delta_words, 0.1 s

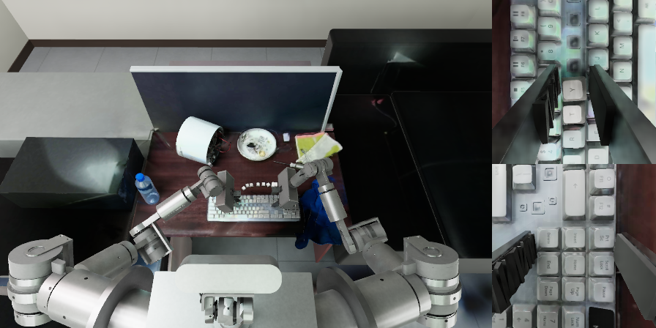R 132 1252 611, -40 91 1, 1 0 100, 55. L -41 1248 589, 40 92 0, 0 0 -100, 21. Camera 1289, 0 84 54, 100 0 0

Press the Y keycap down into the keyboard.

R right 0 close 5 L up 4 close 2
